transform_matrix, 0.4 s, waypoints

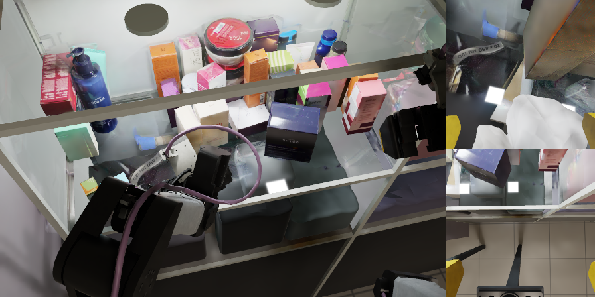R 194 -274 312, 48 -1 -88, -2 -100 0, 94. L 372 60 29, 76 1 -65, 21 -95 24, 93. Camera -101 97 820, 55 -12 -83, -22 -98 0
right matrix: 0.876 -0.016 0.482 0.194 -0.014 -1.000 -0.008 -0.274 0.482 0.000 -0.876 0.312; gripper: 0.094
left matrix: 0.611 0.211 0.763 0.372 0.319 -0.948 0.008 0.060 0.725 0.239 -0.646 0.029; gripper: 0.093

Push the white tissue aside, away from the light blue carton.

right matrix: 0.876 -0.016 0.482 0.194 -0.014 -1.000 -0.008 -0.274 0.482 0.000 -0.876 0.313
left matrix: 0.616 0.208 0.760 0.372 0.318 -0.948 0.002 0.058 0.721 0.240 -0.650 0.027; gripper: 0.094
